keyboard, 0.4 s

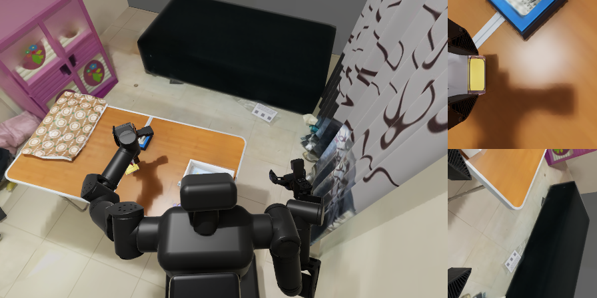R 296 1092 568, -20 58 79, 97 -2 26, 108. L -446 1224 680, -5 100 -3, 53 0 -85, 55. Camera 1293, 2 85 52, 100 -2 0

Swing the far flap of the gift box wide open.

L> d3 f3 w1 k9 j14 x11
